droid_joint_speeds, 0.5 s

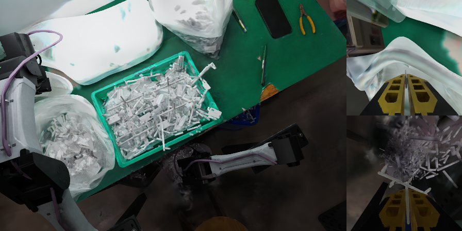R joints 76 207 93 27 0 -44, 55 -98 -493, 2 4 -100, 86 50 4, 4. L joints -9 144 132 -61 -33 8, 551 310 69, 32 50 -80, -13 -82 -56, 4. Camera 152 0 749, 15 -8 -99, -48 -88 0

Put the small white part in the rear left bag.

[0.00, 0.01, 0.01, 0.00, 0.01, -0.01, 1.00, 0.00, 0.00, 0.00, 0.00, 0.00, 0.00, 1.00]
